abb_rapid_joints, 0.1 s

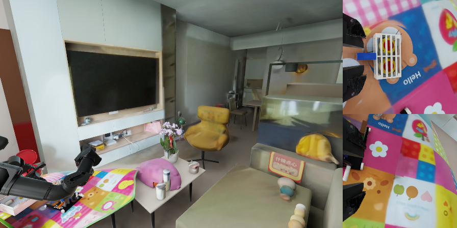R joints -55 -42 41 -91 -127 67 -56, 515 -129 239, 35 38 -86, 27 -92 -29, 46. L joints -1 50 -10 -113 46 64 -4, 423 307 47, 45 -22 -87, -43 -90 0, 31. Camera -243 -1218 1021, 89 39 -24, 41 -91 0
T_ROB_R: MoveAbsJ [-55.1,-42.0,40.8,-91.0,-127.0,67.1,-56.1], vmax, fine, tool0;
T_ROB_R: g_MoveTo 45.8;
T_ROB_L: MoveAbsJ [-1.5,50.3,-9.6,-113.1,45.7,63.9,-3.6], vmax, fine, tool0;
T_ROB_L: g_MoveTo 31.1;

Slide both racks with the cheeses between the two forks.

T_ROB_R: g_MoveTo 46.0;
T_ROB_L: MoveAbsJ [-2.4,49.7,-10.9,-111.8,44.7,63.0,-3.8], vmax, fine, tool0;
T_ROB_L: g_MoveTo 29.7;
